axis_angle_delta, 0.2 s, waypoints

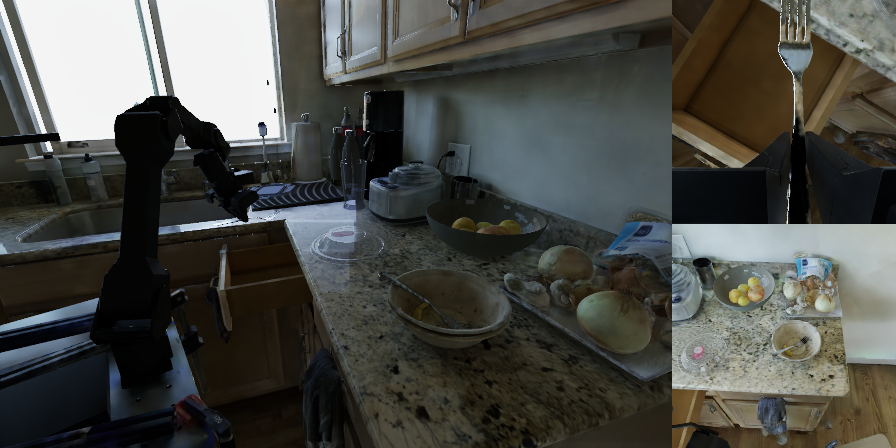R 289 364 101, 38 3 -93, 21 -98 6, 8. Camera 30 -482 397, 52 78 -36, 82 -57 -3

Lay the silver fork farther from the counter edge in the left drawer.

position: -0.1 4.4 -4.8; rotation: -0.17 0.20 0.96 5.5; gripper: 0.0
